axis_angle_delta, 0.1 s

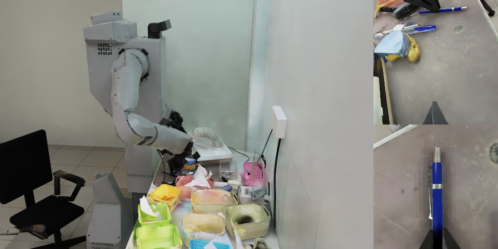R 210 -210 17, -36 19 -91, 48 88 0, 8. L 200 54 77, 13 -90 -42, -92 5 -38, 0. Camera 461 -1812 883, -10 93 -34, 99 11 0

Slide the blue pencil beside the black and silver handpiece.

right position: -0.4 0.0 0.5; rotation: 0.05 0.00 1.00 8.5; gripper: 0.0
left position: 0.0 0.0 0.0; rotation: 0.60 -0.31 -0.74 0.1
